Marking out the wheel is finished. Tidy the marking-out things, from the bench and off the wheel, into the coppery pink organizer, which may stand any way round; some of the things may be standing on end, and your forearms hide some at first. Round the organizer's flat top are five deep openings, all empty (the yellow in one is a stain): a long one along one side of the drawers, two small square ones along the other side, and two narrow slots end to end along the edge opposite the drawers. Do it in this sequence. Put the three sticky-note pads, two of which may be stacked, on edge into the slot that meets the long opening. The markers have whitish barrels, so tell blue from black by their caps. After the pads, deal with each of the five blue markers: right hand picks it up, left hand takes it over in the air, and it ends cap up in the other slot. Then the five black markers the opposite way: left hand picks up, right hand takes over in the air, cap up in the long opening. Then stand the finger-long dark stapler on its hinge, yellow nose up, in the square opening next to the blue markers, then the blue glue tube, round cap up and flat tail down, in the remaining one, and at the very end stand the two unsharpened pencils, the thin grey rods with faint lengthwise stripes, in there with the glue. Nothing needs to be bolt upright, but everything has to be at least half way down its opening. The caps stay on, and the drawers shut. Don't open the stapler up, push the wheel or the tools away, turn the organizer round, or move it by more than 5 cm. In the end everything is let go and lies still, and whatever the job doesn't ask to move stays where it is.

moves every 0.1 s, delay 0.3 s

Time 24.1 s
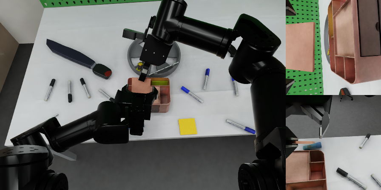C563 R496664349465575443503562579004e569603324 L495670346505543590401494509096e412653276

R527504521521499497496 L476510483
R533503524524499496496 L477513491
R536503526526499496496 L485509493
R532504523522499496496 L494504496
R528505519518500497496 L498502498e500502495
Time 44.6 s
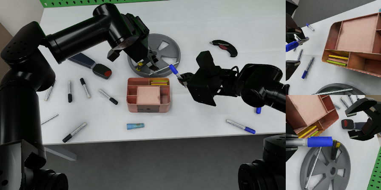C563 R536675357433557547560505580014e628615274 L513663365563573476501531595046e429602320

R496496499502500503490 L519493498493495487500
L526511494497498496500
L524513491
L518508493
L507505499
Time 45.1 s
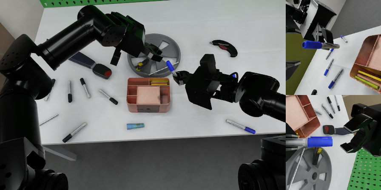C563 R530669356425542551559507580014e628616271 L518652366585545474503546589046e424609318

L503502500
hold
hold
hold
L500500500500500500460
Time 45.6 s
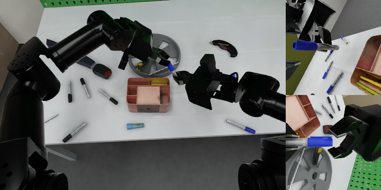C563 R530669356425542552559507580014e628616271 L524655364585545473503547588046e428611318

L500500500500500500460
L500500500500500500466
L500501501501499500483
L500501501501499500483
L499500501500500500483
hold
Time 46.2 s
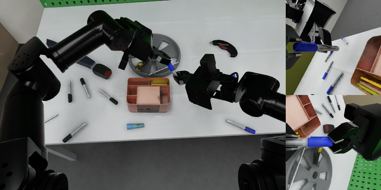C563 R531669356426542552560507580014e628616271 L524655363586544473504547588018e429611318

hold
hold
hold
R499500500500500501540
R499500500500500501540
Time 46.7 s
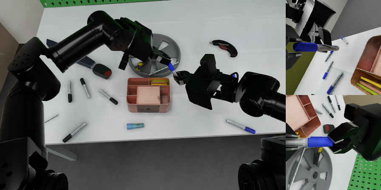C563 R531669356425542552559507580014e628616271 L524655363586544473504547588018e428611318

R500501500500500500540
R502502501500500499535 L501500498
R501501501500500500523 L501500498
R501500501500501500512
hold
hold
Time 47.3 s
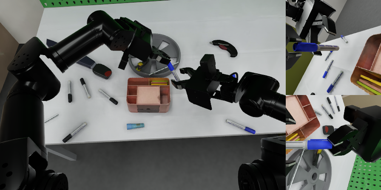C563 R530669356425541551559507581066e628616271 L524656364586545474503546589018e428611318

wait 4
R508497495
R515493490
R528494490495506498500 L495499500502501502490
R538497492491511496500 L491499500505501504490
R538508502486518493500 L480499501510502510490
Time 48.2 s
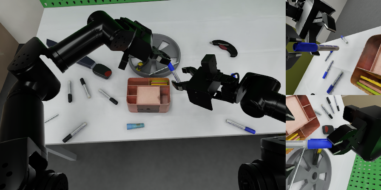C563 R532668355425541552559507580073e629615270 L524656364586544474503546589018e428611318

R534518513482524492500 L471498501514504514490
R526517517482525493500 L465495501517505516490
R523515519482524494500 L461495501519505518490
R523516519482524494500 L460495500520505518490
R523515520482525494500 L462495500520506518490
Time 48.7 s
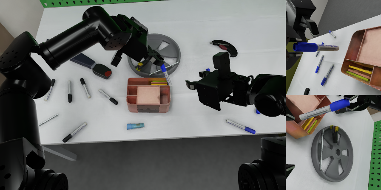C563 R549673356448561559582516555073e632607266 L516656363576561477501533594018e423606317

R521515520482525494500 L468497499516505515490
R520515521482524494500 L474499499513504512490
R519515521483524495500 L484506500507502507490
R519515522483525495500 L494511501502500502490
R515517519485521496500 L498508501
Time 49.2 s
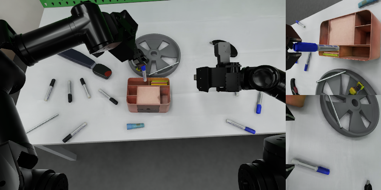C563 R564684363485586549599514506073e626614276 L498655363553584494505504600018e413596315

R510516518488517497500e474518526 L498504501
R504516512493509498500e482514516 L499500502
R497517508498503501500 L499499502
R496511503 L499499502
R499504501
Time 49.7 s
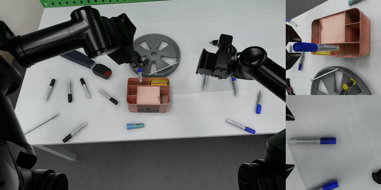C563 R575693371509596525595500467073e616623289 L496658362550586497506501600018e411595314

hold
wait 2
L500508501
L500516501
L500537499
L501552497
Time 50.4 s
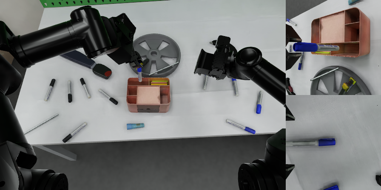C563 R574697372508597524594500466073e614625290 L495658363550586497505500600018e411596314

L503557493498501503490
L507552492498501506490
L512534493499501509490
L513520493499501510490
L513508495500501509490
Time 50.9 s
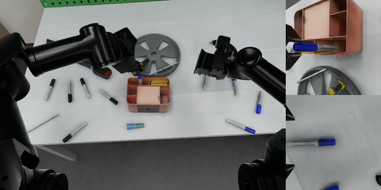C563 R574697372508597524594500466073e614625290 L496677364548588498505499600018e414603314

L510504497501500508490
L509502498501500506490
L508501497500501506490
L505501498500501504490
L503500499
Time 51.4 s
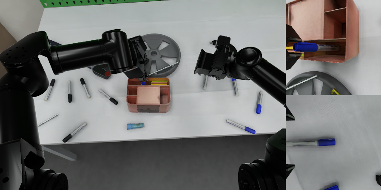C563 R574697372508597524594500466073e614625290 L500685362534594498505500600018e425605318

hold
hold
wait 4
R501506502500499500466 L500500500500500500529
R501511503500499500466 L500500500500500500529
R503523506500498499475 L500500500500500500524
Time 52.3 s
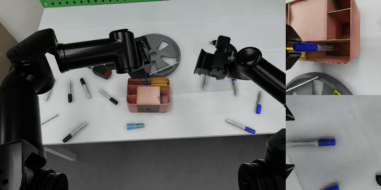C563 R574697372508597524594500466073e613625290 L502685361530595498506500600018e429604320

R502531509500497500492 L500500500500500500508
R502531506 L499490500
R500525506 L498480500
R499517504 L497464502494497493500
R499511502 L495453504489493488500
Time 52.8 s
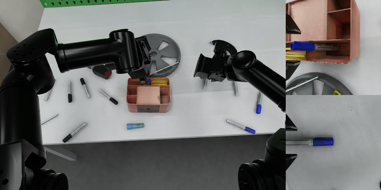C563 R576709375508597525595500469040e610628292 L502684361530595498506501600045e428603319

R498504502 L493454510488490485500
L494460509487490485500
L495474507490492489500
L497483506494494492500
L499493501496498496500
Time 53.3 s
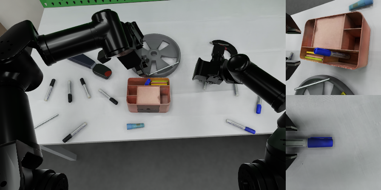C563 R576714376508597524595500469040e607630294 L500667361545588486498517599046e422599318

L499498501
hold
hold
hold
hold
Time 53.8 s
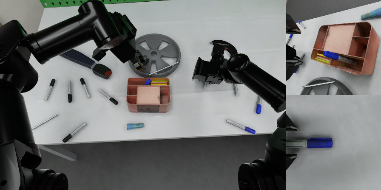C563 R576714376508597525595500469040e607630294 L499661363554582482494526596046e419598317

R500500500500500500460
R500500500500500500460
R500500500500500500472
R500500500500500500486
R500500500500500500486
R500500500500500500486
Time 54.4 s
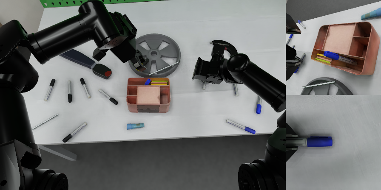C563 R576714376508597525595500469014e607630294 L499661363554582481494526596046e419598317

R500490500
R500480500
R493466498505498500490
R486459495509495500490
R471464485514491500490
R463473479518489499490
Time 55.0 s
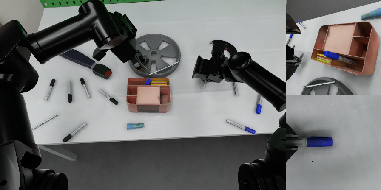C563 R574706376508596527595501470014e610628292 L499661363554582481494526597046e419598317

R456478473519488500490
R455479472519488500490
R455478473519488500490
R454478473519487501490e501513479
R454477474520487501490e498515481
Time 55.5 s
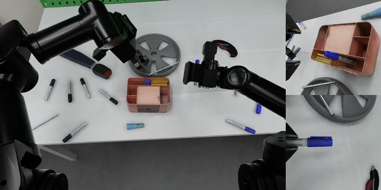C563 R556691370501584554599507488014e617628283 L499661363554582481494526597046e419598317

R453479473519488501490
R450479473518488501490 L501495500497498497500
R451476475519488501490 L503491499494496494500
R456478478517489501490 L505480500488492487500
R461481481515490501490 L507471500483488482500
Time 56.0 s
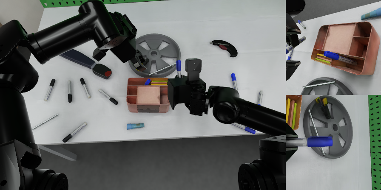C563 R534677359486558580599507513014e617633275 L499661363555581481494526596046e419599317

R473486487510493501490 L510472501482487482500
R482491490506495501490 L514476499483488483500
R492495496503498501490 L521495495490493490500
R497498498 L526512492497498496500
L523514490
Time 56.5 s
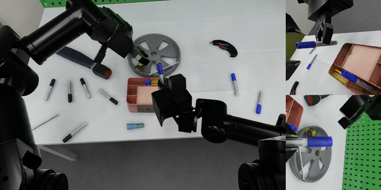C563 R516668350471536589595502530014e613639273 L504649361577559474490551585046e418602316

L515510493
L507504497
L503501499
hold
hold
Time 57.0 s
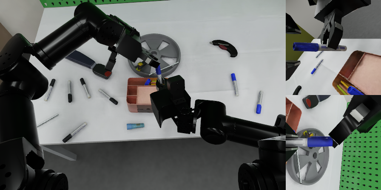C563 R515667350470535589595502531014e612639273 L513653359581552474490557582046e421608317

hold
L500499500500500500460
L500499500500500500460
L500499500500500500466
L500500500500499500483
L500500500500499500483
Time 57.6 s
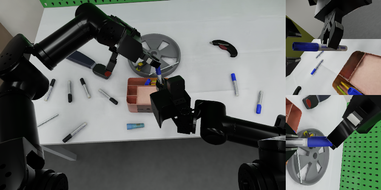C563 R515667349470535589595502531014e612639273 L513653359581552473490557582026e422608317

L500500500500500500483
hold
hold
R499500500500500500540
R499500500500500500540
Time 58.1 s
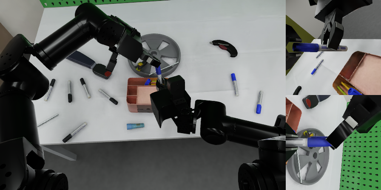C563 R515667349470535589595502531014e612639273 L514653359581552474490557582018e422608317

R500500500500500500540
R501501500500500500535
R503498492500500500523
R506495484500500500513
R520495478496501499500 L494499501503500502490
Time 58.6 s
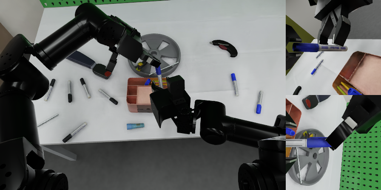C563 R514667349470534589595502531057e613639273 L513653358581552474490557582018e421608317

R533498477493502498500 L488497503507499503490
R549507492489504497500 L474494506515498505490
R559517506485505496500 L464491508522497507490
R564519515484506495500 L458487509526497508490
R564517517485506495500 L456486508527498508490
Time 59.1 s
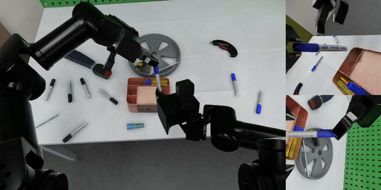C563 R522665342471541587595505530074e620632269 L510653360580557479487550586018e418607315

R565516518485506495500 L460488506524498508490
R565515517485506495500 L465491504520498507490
R565514517485506495500 L481501501512499504490
R564514518485506495500 L493511499504500501490
R564513519486506495500 L500512497
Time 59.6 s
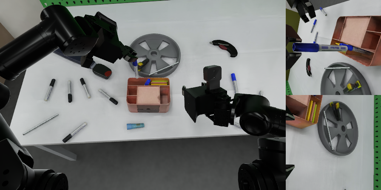C563 R550675347480566572598507521074e631612265 L490648365570571511477507597018e399603305

R562512519486506496500 L499507498
R561512518485506496500
R560511519485506497500
R556511520486506498500
R555511520486506498500
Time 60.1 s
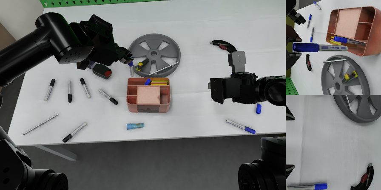C563 R584685354493587549600503509074e632604266 L487650365569571516477500597018e395603302

R543512518489505498500e487521526
R534513518491504499500e485521527
R513518510495502501500
R501519506
R495509504
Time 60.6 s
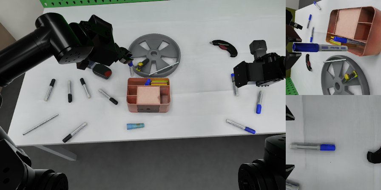C563 R609691361501596529600499500074e629609274 L487650365568571516477500597018e395603302

R499505500
hold
hold
hold
L500507499
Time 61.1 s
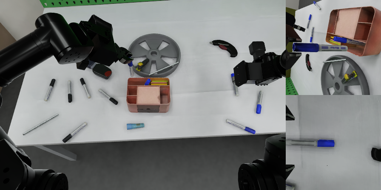C563 R611697363500596526600500499074e626613279 L487651365568571516477500597018e395603302

L501514499
L500531498
L500544499
L500556497
L501561496
L509555495499500504490
L516547496499500508490
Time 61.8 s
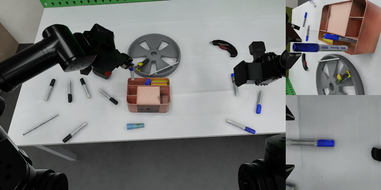C563 R611697363500596526600500499074e626613279 L486663366569571517477499597018e396608301

L523527496499501509490
L523514498500500510490
L519504500501501508490
L516500500501501506490
L510500501500500505490
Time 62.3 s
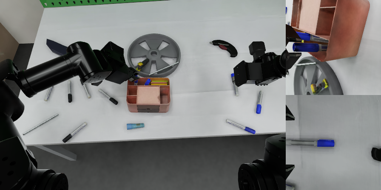C563 R611697363500596526600500499074e626613279 L492684365560578517476497597018e404616304

L511499500500500504490
L507499501
L504499500
hold
hold
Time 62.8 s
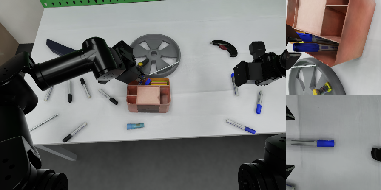C563 R611697363500596526600500499074e626613279 L498685365552583517477495597018e412616310

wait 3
R500506501500501500465 L500500500500501500529
R500511503500501500465 L500500500500501500529
R499525505499502500475 L500499500500500500524
R498535506499503500492 L500499500500500500508
R496535505 L499490500
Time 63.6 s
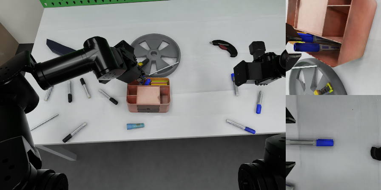C563 R611698364501596527600500498048e625615280 L498685365552584517477494597038e412616310

R495530503 L497481499
R497521502 L500465498495501493500
R498515500 L504456496489502487500
R499507500 L505458499487501484500
R500503498 L506465500486501483500
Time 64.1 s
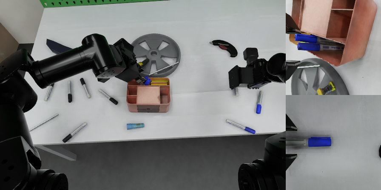C563 R611711367501596526600500496040e621620283 L498680364554583515478497597045e411614310

R500502499 L504478501490500487500
R500501499 L502487502494499492500
L501495499496500497500
hold
hold
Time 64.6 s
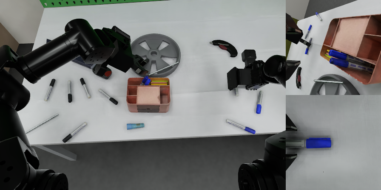C563 R611714367501596526600500496040e620621284 L501663362574567496484523596045e408611310

hold
hold
R500501499500500500460
R500501499500500500460
R500500500500500500472
R500500500500500500486
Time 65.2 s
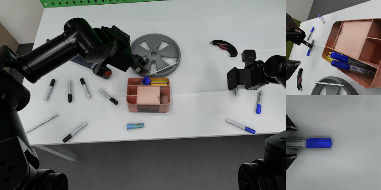C563 R610714367501597526600500496028e620621284 L501663362574567495484525596045e408611310

R500499500500500500486
R500499500500500500486
R501490500
R501481500
R492468500504498501490
R483460499507496502490
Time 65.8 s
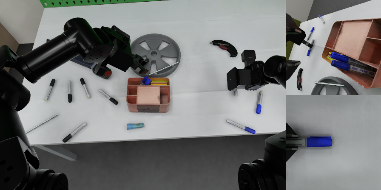C563 R610714367501597526600500496014e620621283 L501663362574567495484525596045e408611310

R467467491512492503490
R456478485515490504490
R449486478515489505490
R450487477515489505490
R450485479516488504490
